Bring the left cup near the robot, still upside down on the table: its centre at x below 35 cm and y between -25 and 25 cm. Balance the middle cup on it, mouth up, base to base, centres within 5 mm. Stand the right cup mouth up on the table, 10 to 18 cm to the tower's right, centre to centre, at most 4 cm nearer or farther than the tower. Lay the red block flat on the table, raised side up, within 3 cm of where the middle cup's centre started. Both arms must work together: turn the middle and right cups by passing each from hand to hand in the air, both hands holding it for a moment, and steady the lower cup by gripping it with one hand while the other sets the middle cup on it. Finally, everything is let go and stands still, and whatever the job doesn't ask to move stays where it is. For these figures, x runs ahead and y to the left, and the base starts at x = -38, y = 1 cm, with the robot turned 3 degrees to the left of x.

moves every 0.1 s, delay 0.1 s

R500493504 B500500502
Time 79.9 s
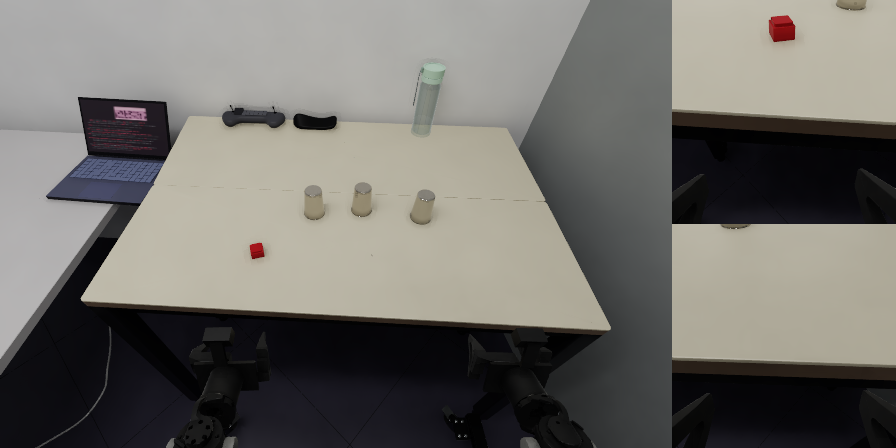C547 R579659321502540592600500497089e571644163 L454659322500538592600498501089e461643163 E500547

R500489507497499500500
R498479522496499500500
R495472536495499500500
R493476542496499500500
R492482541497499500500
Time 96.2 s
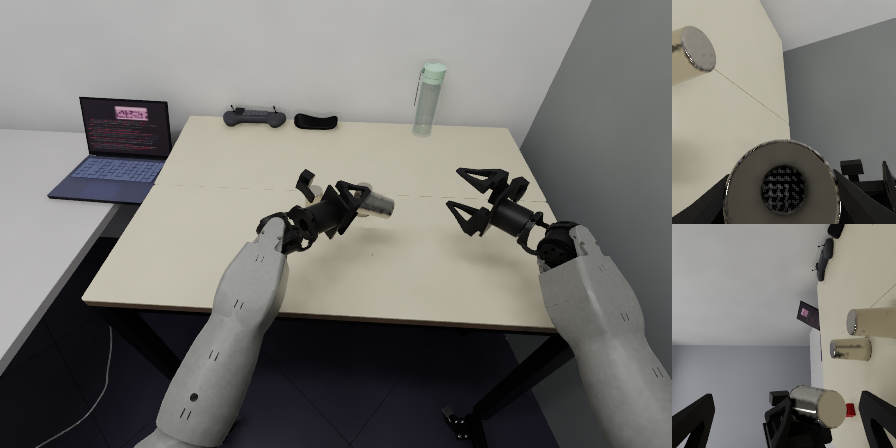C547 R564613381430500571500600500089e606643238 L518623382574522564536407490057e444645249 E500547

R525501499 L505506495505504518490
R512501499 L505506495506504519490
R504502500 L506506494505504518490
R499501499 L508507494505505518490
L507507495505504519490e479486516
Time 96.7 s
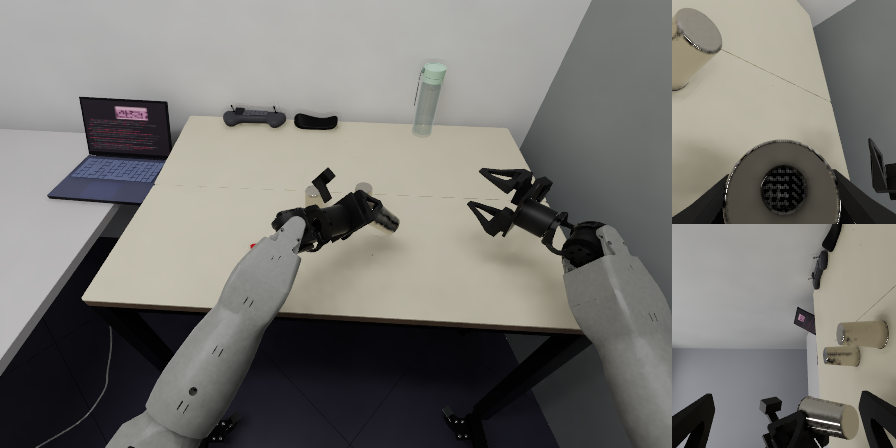C547 R573613381430501572501600500089e612641238 L522629378569539561561424480057e436641254 E500547

L506506495505504519490e478484518
L503503497506504518490
L502503499506504518490
Re506497499 L506506495505504519490
Re507497500 L509506493505505518490e488483520
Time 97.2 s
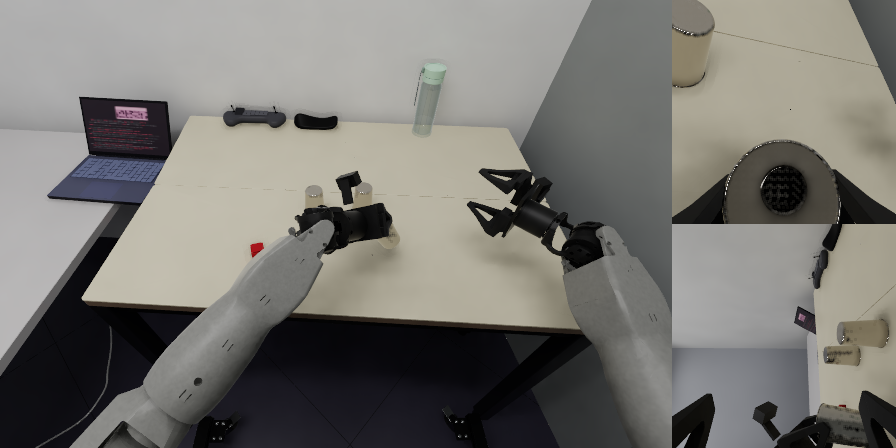C547 R573613381430500571500600500089e612641237 L526634375557556560581450470057e430636261 E500547

L509506494505505518490e486481522
R503499501 L503503498506504519490
L501500502506503518490
L507504497505504517490e497483521
L509508494504504517490e496482521
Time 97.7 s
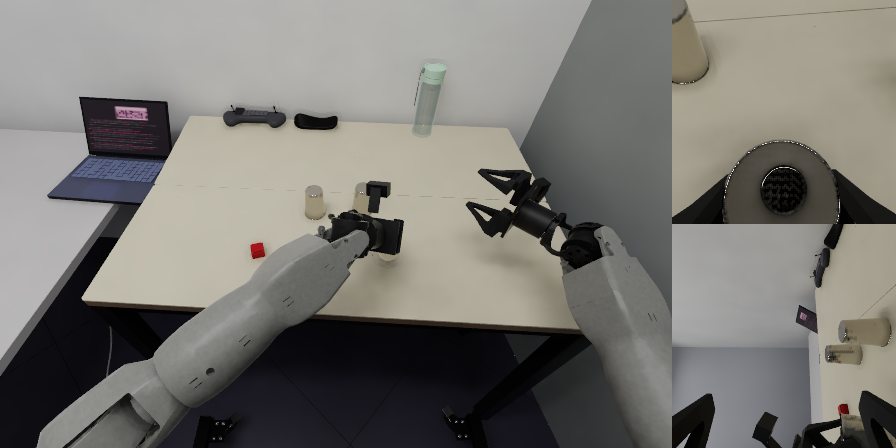C547 R573613381430500571500600500089e612640237 L531640371541568561590482460057e428629269 E500547

L504502499503503510490
L496499506503500505490
L496504505502500504490
L498508501501500504490e492486511
L500509499501501504490e490484513
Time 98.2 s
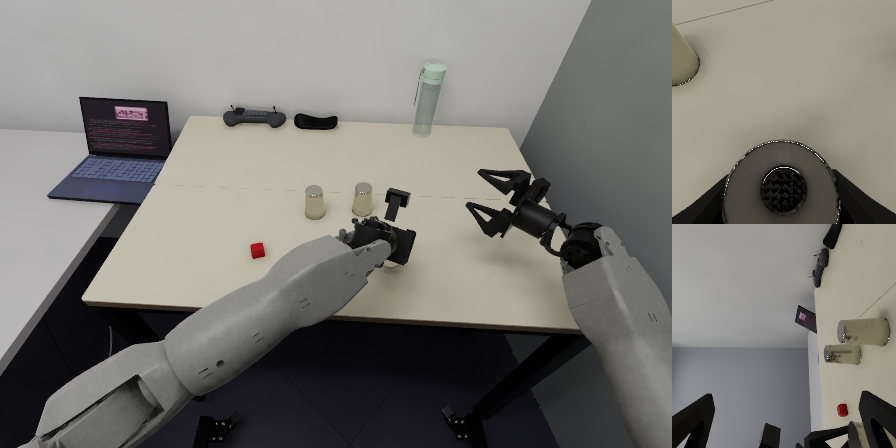C547 R573614381430500571500600500089e613640237 L534643369534571562589496455057e428625275 E500547

L497500504501500503490
L494500506
L497506502e494492505
L498507501e493490507
L497503502
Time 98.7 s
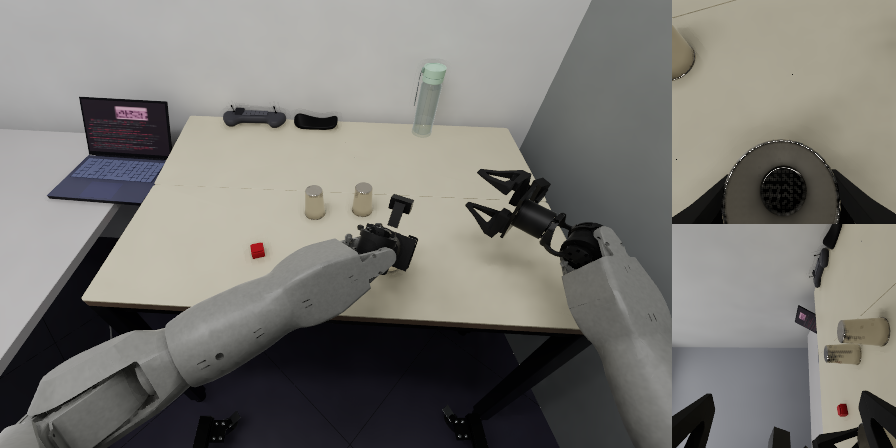C547 R573614381430500571500600500089e613640237 L535646369532571563589499455057e425621278 E500547

L496501503
L497502501
L498501500
hold
L498501500
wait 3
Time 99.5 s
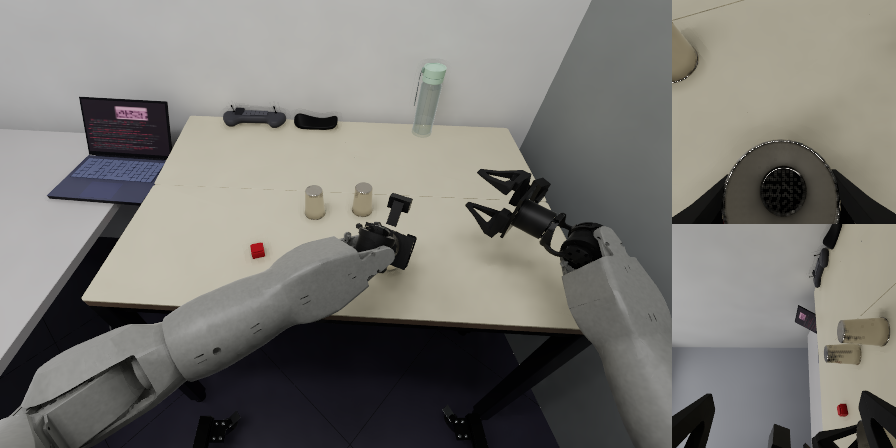C547 R573614381430500571500600500089e613640237 L534646370532571563590499456057e424619280 E500547

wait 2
L500501500
L500502500
L500503500
L500504500e495493505
L500504500500500500517e495493505
L499505499499501500517
L499504499500500500513
L500502499
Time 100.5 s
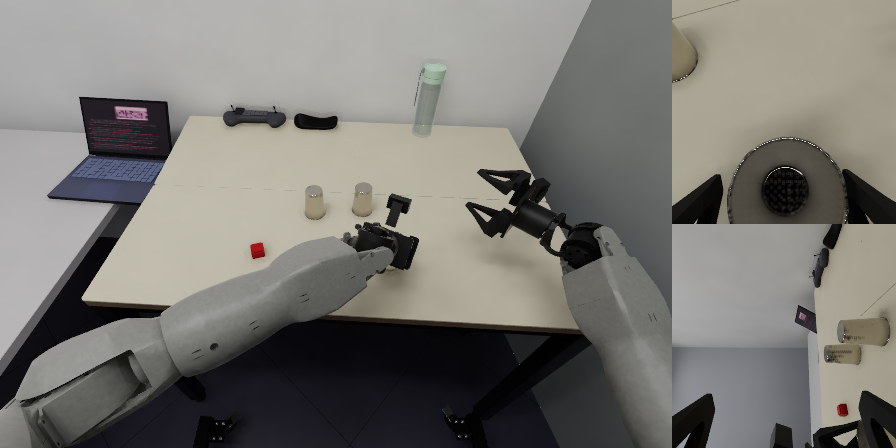C547 R573614381430500571500600500089e613640237 L534647370532571563589499455072e423617281 E500547

hold
hold
hold
L501493499
L500487498
L497478503
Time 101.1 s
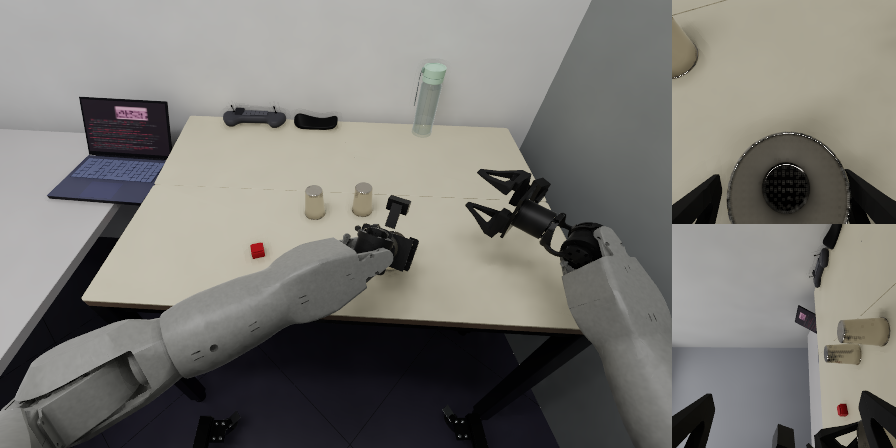C547 R573614381430500571500600500089e613640237 L533647369532571563590499456072e423617281 E500547

L494471509500499500500
L486477524501497500517e495481515
L484484533501496500517e496479517
L483491533501495500510
L483494534501495500500
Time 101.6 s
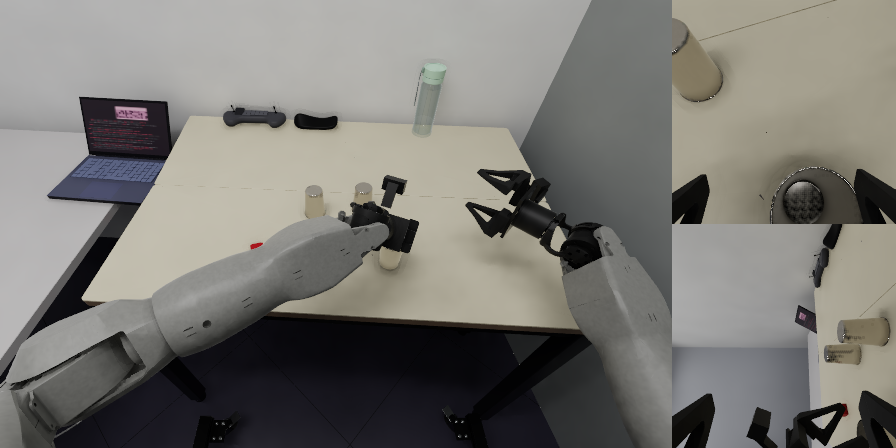C547 R573614381430500571500600500089e613640237 L530638377530571564591499458088e422611286 E500547

L485499532500496500500
L485500534500496500500
L492497523e502486511
L494494520501498500500e501485512
L493493521500497500500
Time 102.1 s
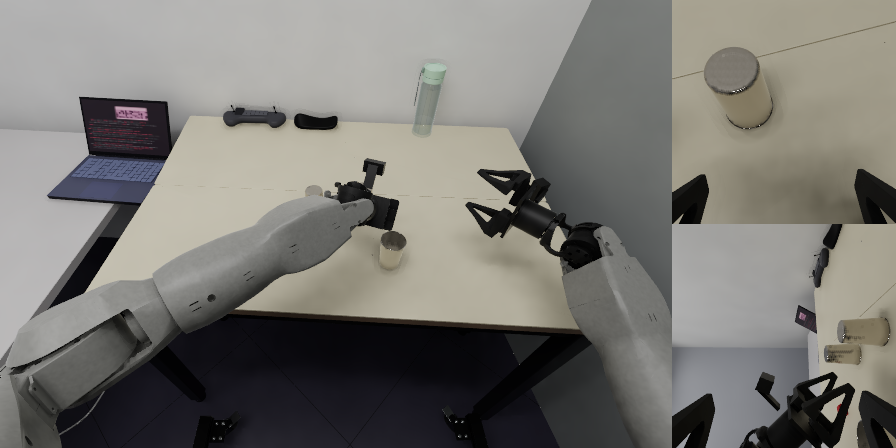C547 R573614381430500571500600500089e613640237 L522639391525572565593500464088e423607289 E500547

L490495523500496500500
L493497518
L497498513
L498497511501499500500
L498497510e500489507
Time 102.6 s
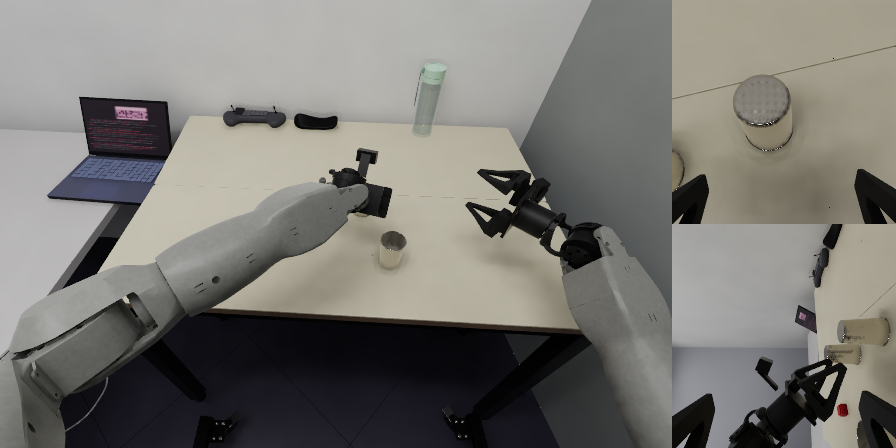C547 R573614381430500571500600500089e613640237 L519639399523572566595499468088e424604292 E500547

L499497508500499499500e499488507
L497494509
L495493511
L496496510501499500500
L498498506
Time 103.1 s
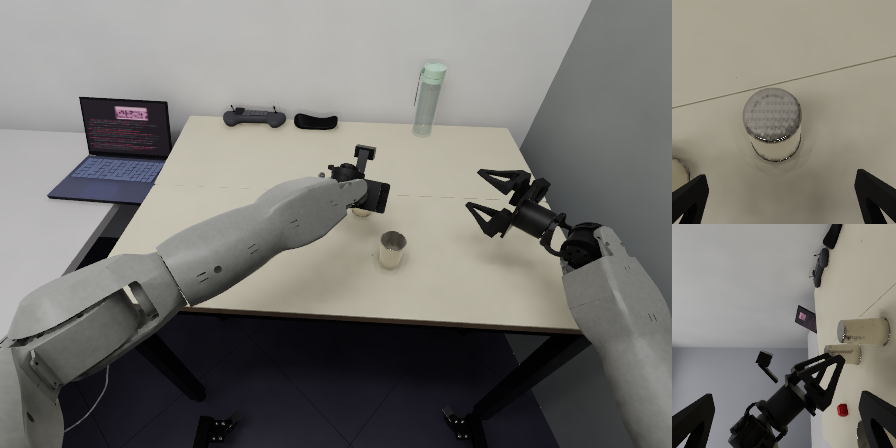C547 R573614381430500571500600500089e613640237 L518639402522572566595499469088e424601294 E500547

L499498503
L502497501
L502497501e499495503
L502497501
L500496502
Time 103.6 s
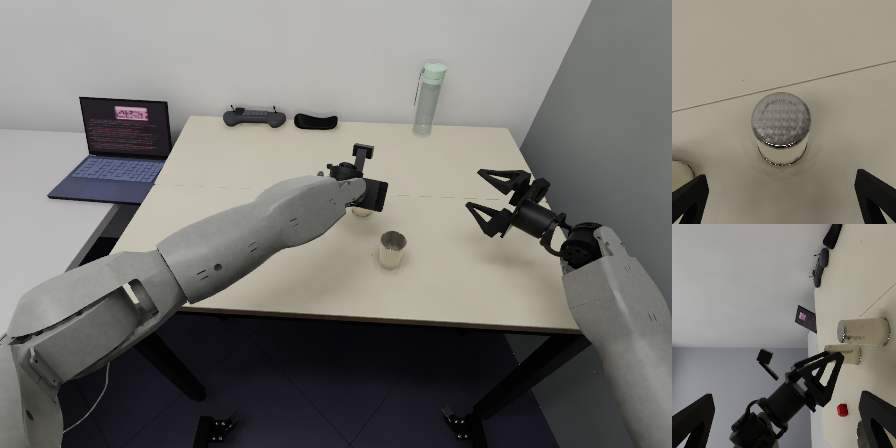C547 R573614381430500571500600500089e613640237 L517639403521572566595500469088e424600295 E500547

L500498501
hold
hold
hold
hold
hold
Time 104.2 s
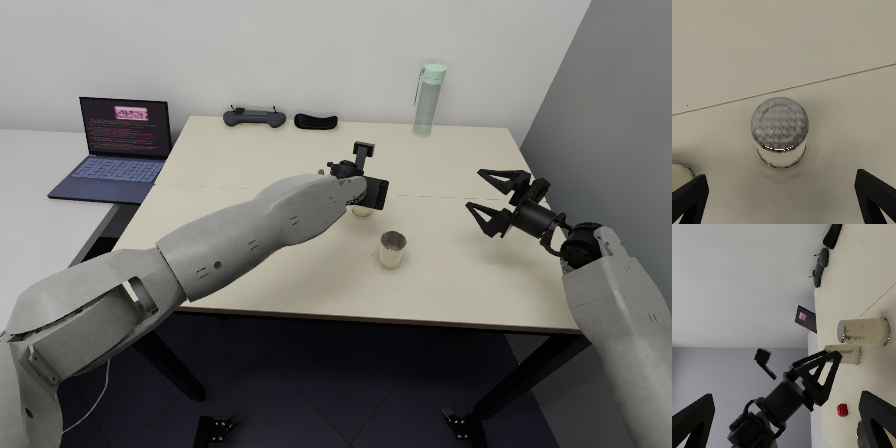C547 R573614381430500571500600500089e613640237 L517638404522571567595500469088e424599295 E500547

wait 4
L501503506
L501507511
L501512517500499500479
L505512516500500500479
L505511514500500501489
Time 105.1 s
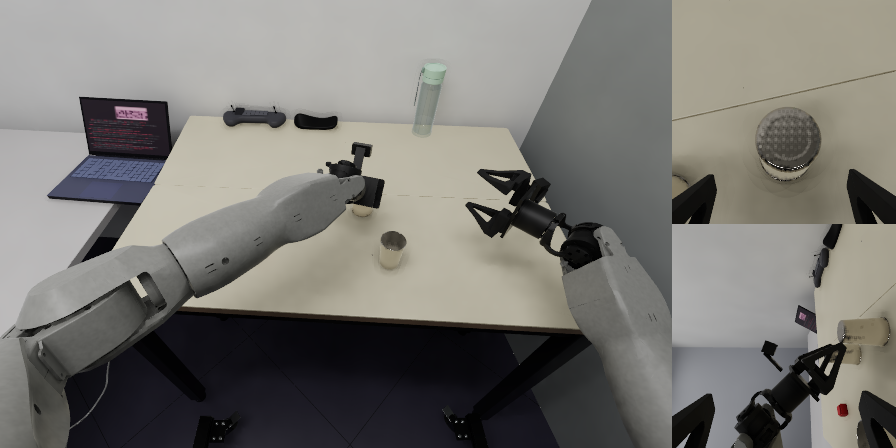C547 R573614381430500571500600500089e613640237 L517641408522572566595499470072e427599297 E500547

L504508511
L503505509
L502505507
L502505507
L502505506
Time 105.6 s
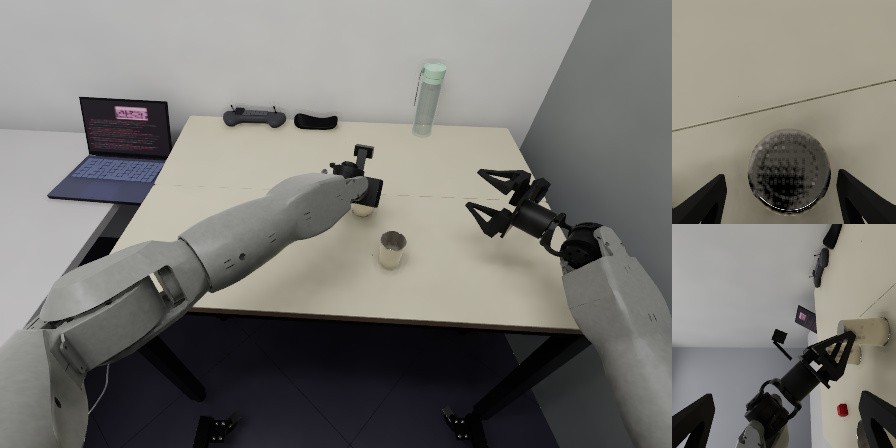C547 R573614381430500571500600500089e613640237 L519646413522572566595499470067e432599298 E500547

L503504506
L502502504
L502501503
L501501504
L500501503501500500473
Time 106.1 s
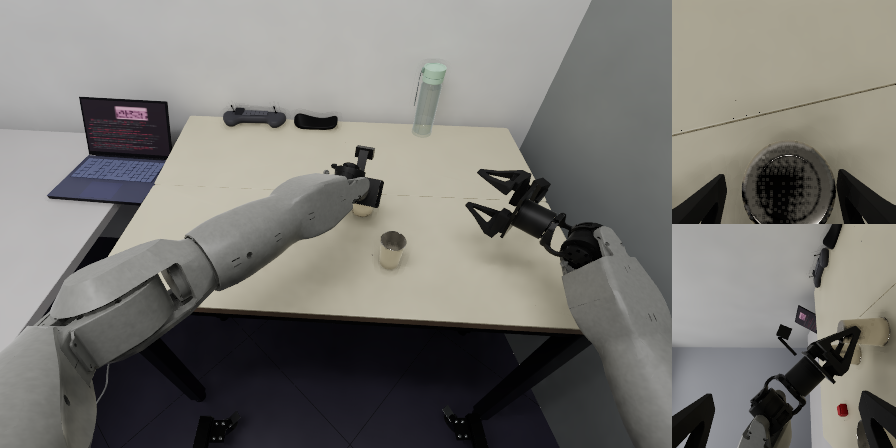C547 R573614381430500571500600500089e613640237 L519648414522572566595499470067e434599299 E500547

L501501501501500500473
L500500500500500500485
L500500500500500501492
L500500500500500501492
L501500500500500500492
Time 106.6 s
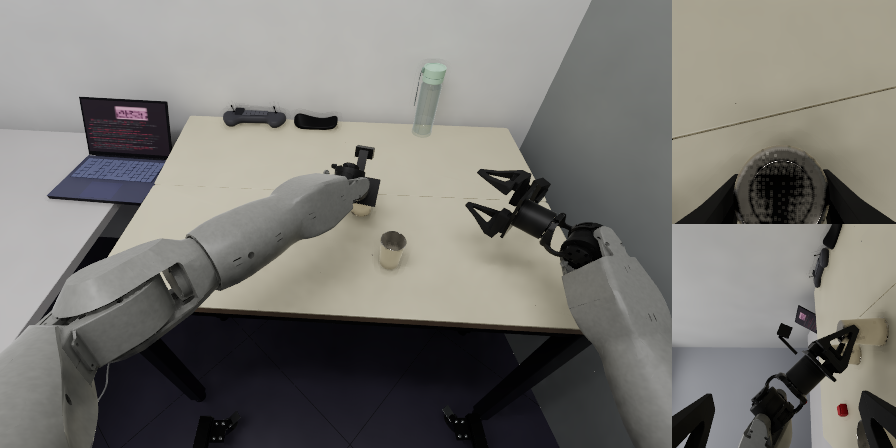C547 R573614381430500571500600500089e613640237 L520648415522572566595499470048e434599299 E500547

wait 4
L499495500
L500490499500500499490
L499484496499499494490
L499477493499498489490
L493481491498497485490
L490488488497496482490
L491495484496497481490
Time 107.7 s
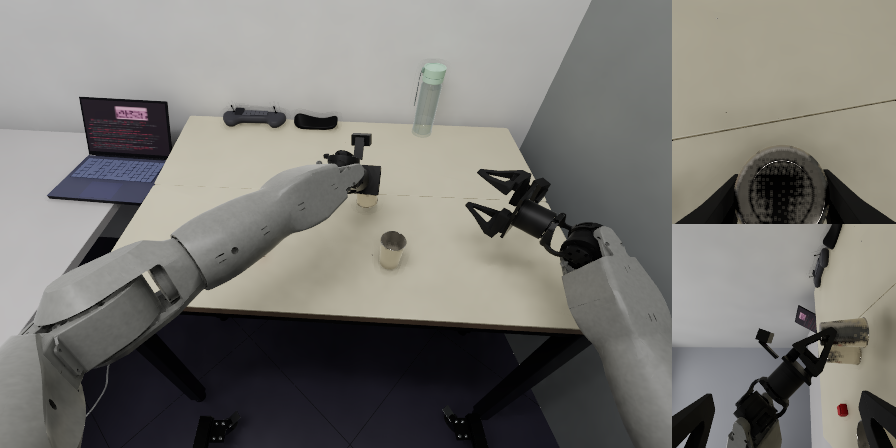C547 R573614381430500571500600500089e613640237 L521637413532568566594482472048e430600297 E500547

L493497482496497481490
L494494483496497480490
L495490484497497480490e485521478
L494491484497497481490e487521477
L496491484497497480490
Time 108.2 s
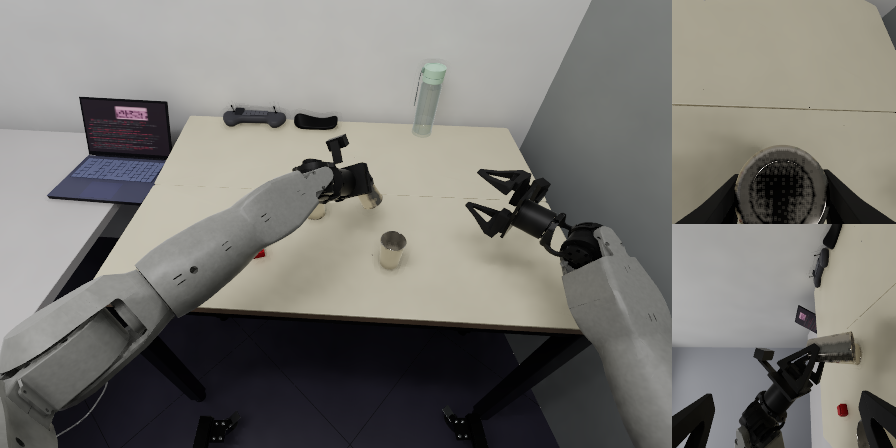C547 R573614381430500571500600500089e613640237 L518631406551557565583449479048e421608288 E500547

R497500500 L497494482496498480490
R493500500 L496494482496497481490
R484500500 L494491484496497481490
R478500500 L495490484497497480490
R468499500 L495490485497497480490e496520476
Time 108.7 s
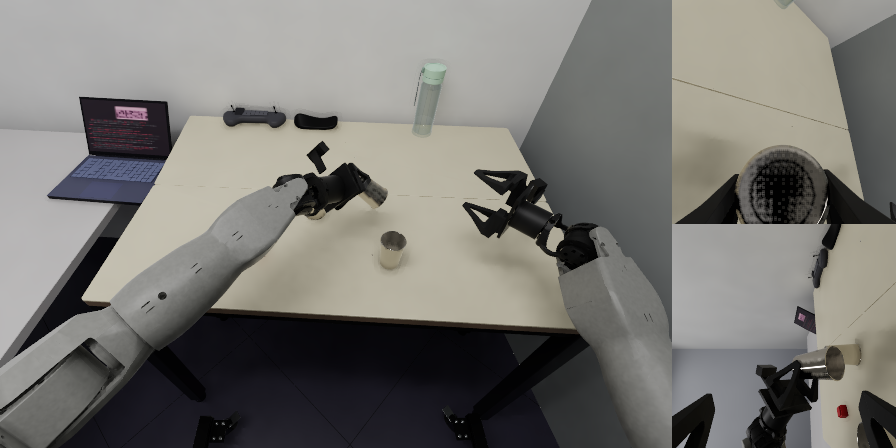C547 R570614381430500572500600500089e611641237 L517625398565540564561422487048e416616278 E500547

R463498501 L496490484497497480490e499521475
R461496501 L498493483496497480490
R462495501 L500495481496498481490
R477496501 L500497487498499489490
R480496501e479506503 L497494491498499490490e508517484
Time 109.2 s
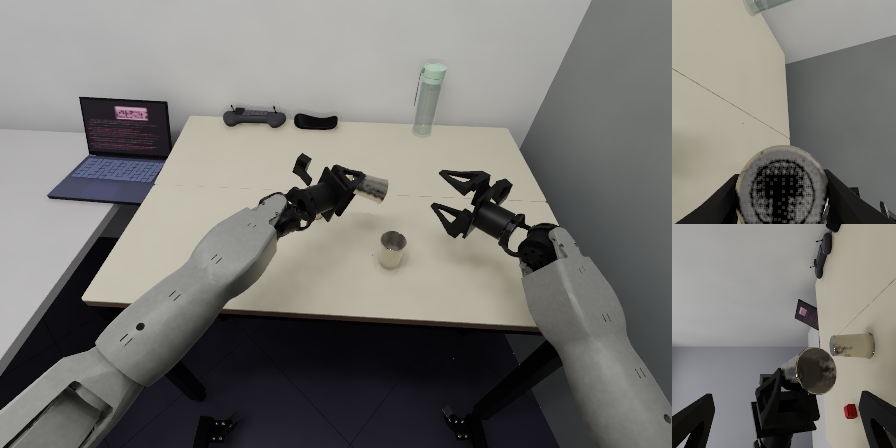C547 R552614381430500571500600500089e603644239 L515620392572521566533406494048e414624267 E500547

R480497501e477506503 L497490493498498488490e513519483
R478496501 L500489491499498487490
R481497499 L507501488498501492490
R488498501 L503500490498500492490
R491498502 L499494494499499491490e516517485
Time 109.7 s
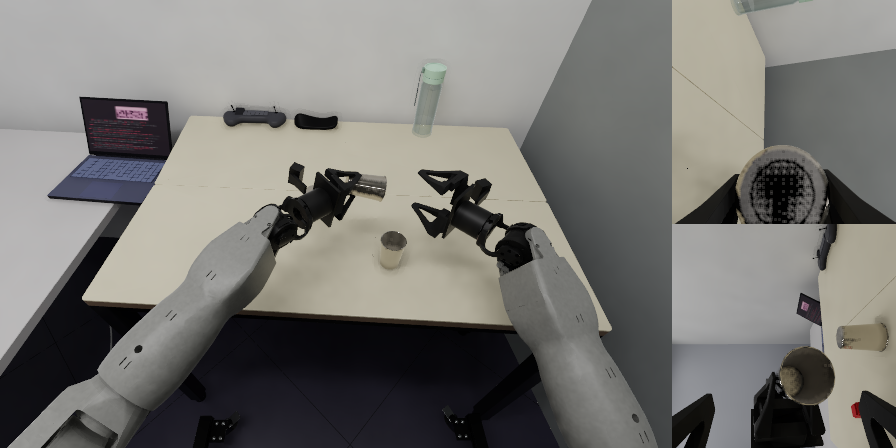C547 R543614381429500571500600500089e595646240 L513618388572511568518402497048e418631260 E500547

R491498501 L499489494500499491490e520518485
R491498501e488502502 L505495493499500493490
R490498500e487503502 L508501490498501494490
R492498500 L501499495499500496490e514511490
R493498500 L499495496500499495490e518512489
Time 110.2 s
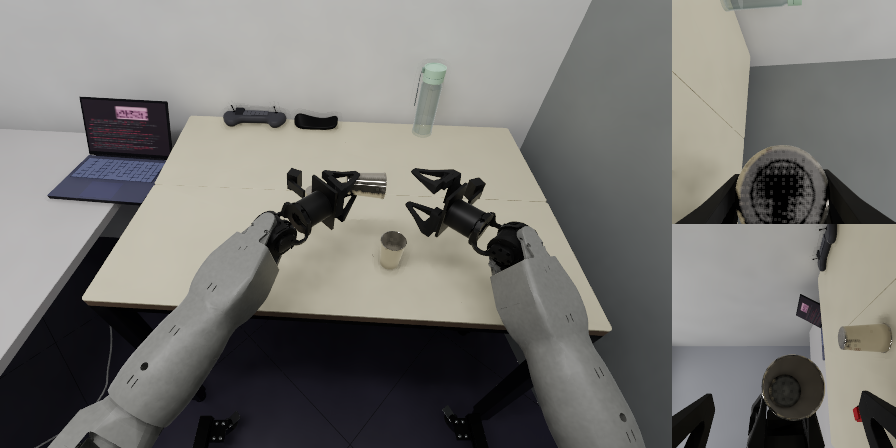C547 R539614382430500571500600500089e592647240 L513615387572504569506400499048e423636255 E500547

R494499500 L502494495499499494490
R494499500 L506497492499501495490
R497499501 L502498496500501497490e510506494
R498498501 L500498499e509505496
R499498501 L501498500
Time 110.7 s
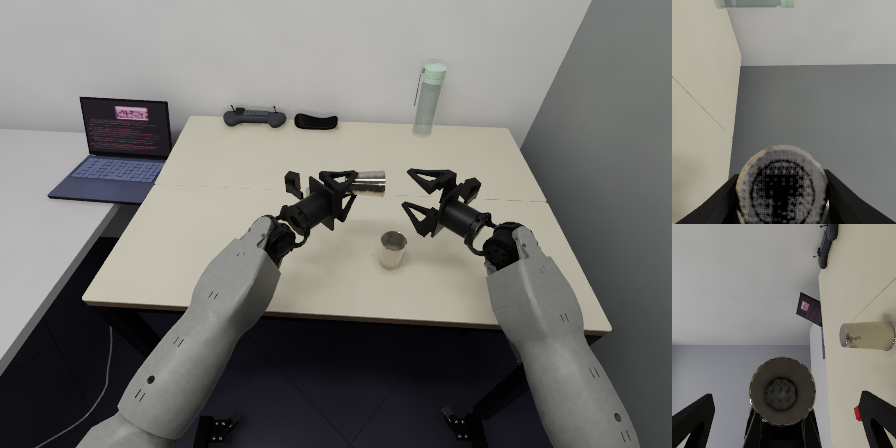C547 R538614381430500571500600500089e591647240 L512613386572500570500400499048e428640252 E500547

L502500498
hold
hold
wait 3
R495500502500500500487
R490499503500500500487
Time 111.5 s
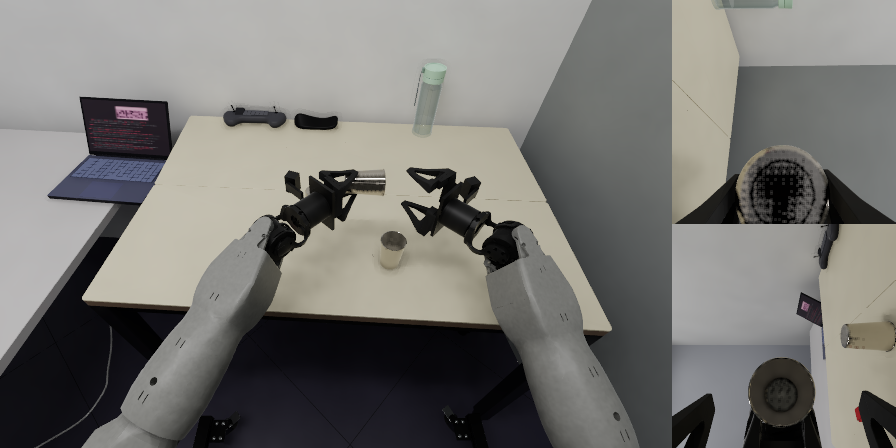C547 R538613382430500571500600500086e590647241 L512613385572499570500400499048e430641251 E500547

R479497506500499500493
R473497508 Le513506496
R472497508 Le516507495
R474497507 L503501500
R480499505e482501505 L504502498
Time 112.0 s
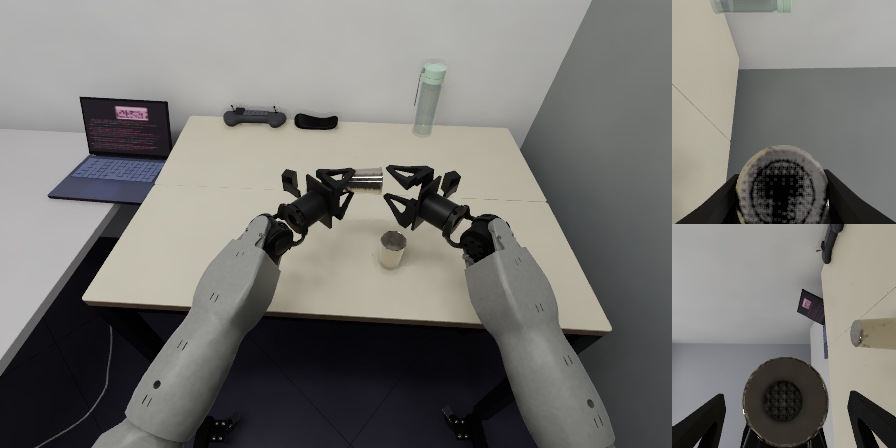C547 R527612385429500571501600500075e585646245 L512613386571499570500400499048e433642251 E500547

R484500503e484501502 L498499501
R489500501 L496498502e512505497
R494500500 Le514505496
R498501500 L503501499
L503504498
